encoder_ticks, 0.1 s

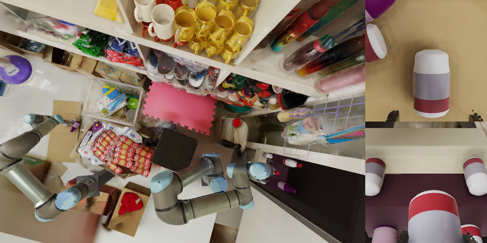R joints 8 -138 142 -133 -109 22, 88 -778 689, -23 -63 -75, 94 -35 1, 46. L joints 117 -15 77 -153 -91 1, 560 914 74, 2 1 -100, -46 89 0, 62. Camera 372 -226 1601, 6 -5 -100, -8 -100 4
2134,478,3665,533,813,2299,46,3385,1873,2923,307,1015,2056,62

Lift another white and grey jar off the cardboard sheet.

2072,476,3680,498,882,2213,7,3383,1886,2923,301,1018,2050,62
